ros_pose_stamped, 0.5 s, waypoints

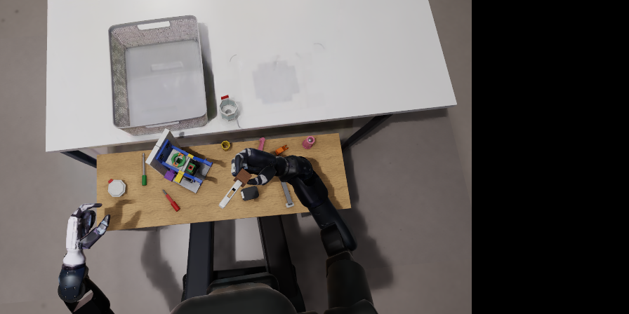R 333 -59 297, -43 23 87, 78 58 23, 28, tips -55 89 160, -59 137 172, -48 91 112, -66 101 104, -85 106 97. L 322 307 182, 40 -91 8, 85 40 35, 26, tips -5 95 162, -6 148 169, 13 109 112, 26 107 111, 47 108 113. Camera 208 -24 1061, 22 -3 -97, -16 -99 -1
right_pose: {position: {x: 0.3335, y: -0.0594, z: 0.2967}, orientation: {x: 0.001, y: -0.252, z: -0.456, w: 0.854}}
right_gripper: {position: 0.0278}
right_thumb: {thumb_x: -0.0546, thumb_y: 0.0887, thumb_z: 0.1601}
right_index: {index_x: -0.0590, index_y: 0.1368, index_z: 0.1719}
right_middle: {middle_x: -0.0480, middle_y: 0.0907, middle_z: 0.1120}
right_ring: {ring_x: -0.0658, ring_y: 0.1006, ring_z: 0.1039}
right_little: {little_x: -0.0845, little_y: 0.1057, little_z: 0.0966}
left_pose: {position: {x: 0.3218, y: 0.3069, z: 0.1820}, orientation: {x: 0.466, y: 0.494, z: -0.285, w: 0.676}}
left_gripper: {position: 0.0263}
left_thumb: {thumb_x: -0.0046, thumb_y: 0.0948, thumb_z: 0.1625}
left_index: {index_x: -0.0058, index_y: 0.1477, index_z: 0.1695}
left_middle: {middle_x: 0.0127, middle_y: 0.1091, middle_z: 0.1124}
left_ring: {ring_x: 0.0264, ring_y: 0.1065, ring_z: 0.1111}
left_little: {little_x: 0.0468, little_y: 0.1084, little_z: 0.1133}

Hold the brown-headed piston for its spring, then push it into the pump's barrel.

right_pose: {position: {x: 0.3594, y: -0.1054, z: 0.2970}, orientation: {x: 0.038, y: -0.138, z: -0.493, w: 0.858}}
right_gripper: {position: 0.0000}
right_thumb: {thumb_x: -0.0547, thumb_y: 0.0885, thumb_z: 0.1601}
right_middle: {middle_x: -0.0480, middle_y: 0.0907, middle_z: 0.1119}
left_pose: {position: {x: 0.3218, y: 0.3068, z: 0.1819}, orientation: {x: 0.466, y: 0.494, z: -0.285, w: 0.676}}
left_gripper: {position: 0.0321}
left_thumb: {thumb_x: -0.0046, thumb_y: 0.0950, thumb_z: 0.1625}
left_index: {index_x: -0.0057, index_y: 0.1475, index_z: 0.1694}
